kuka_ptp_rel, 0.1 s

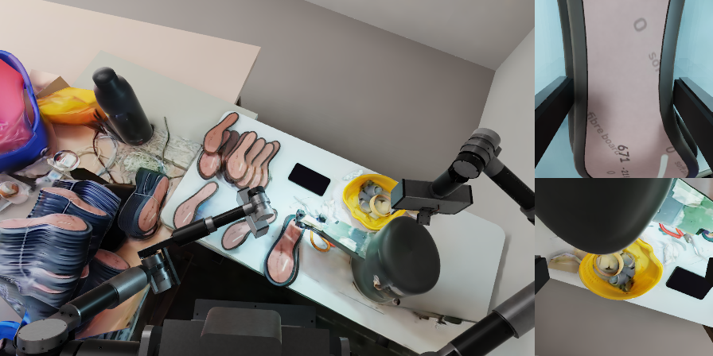R joints -158 -38 2 103 -72 106 -123, 391 -395 426, 1 0 -100, 4 100 0, 82. L joints -120 -105 153 -74 -21 106 -6, 445 35 34, -4 8 -100, -86 -50 0, 50. Camera 67 -25 1356, 39 1 -92, 6 -100 2

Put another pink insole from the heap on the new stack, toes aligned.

L: PTP_REL {A1 -0.31, A2 -0.13, A3 -0.29, A4 -0.81, A5 -0.16, A6 1.14, A7 -0.14}
L: GRIP(42.0)
